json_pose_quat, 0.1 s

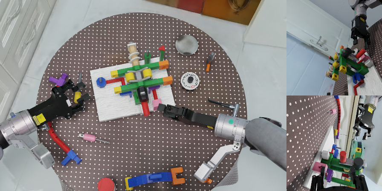R 419 -49 78, 26 93 -25, -3 27 96, 55. L 439 169 131, 59 -80 -11, -49 -25 -83, 31. Camera 123 -6 1075, 32 2 -95, 6 -100 0
{"right": {"position": [0.419, -0.049, 0.078], "rotation": [0.115, 0.068, 0.788, 0.601], "gripper": 0.055}, "left": {"position": [0.439, 0.169, 0.131], "rotation": [0.021, -0.425, 0.612, -0.667], "gripper": 0.031}}

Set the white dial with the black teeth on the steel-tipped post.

{"right": {"position": [0.437, -0.081, 0.096], "rotation": [0.163, 0.025, 0.864, 0.475], "gripper": 0.063}, "left": {"position": [0.420, 0.188, 0.145], "rotation": [-0.020, -0.561, 0.563, -0.607]}}
